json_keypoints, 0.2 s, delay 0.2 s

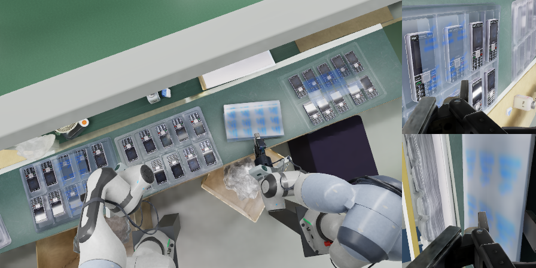R 423 -154 51, 91 -1 -41, -41 1 -91, 38. L 272 589 189, -16 82 -56, -11 55 83, 70. Camera 319 131 1272, 13 -2 -99, -14 -99 0
{"right": {"points": [313.5, -152.5, 100.3, 434.9, -154.6, 77.9, 411.1, -153.8, 24.6]}, "left": {"points": [291.6, 491.2, 255.5, 267.6, 613.7, 226.3, 277.1, 564.5, 151.4]}}

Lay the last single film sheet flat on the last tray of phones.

{"right": {"points": [314.8, -151.9, 89.6, 436.3, -154.3, 67.8, 412.8, -154.0, 14.5]}, "left": {"points": [292.1, 491.6, 254.3, 267.8, 613.9, 225.1, 277.2, 565.0, 150.4]}}
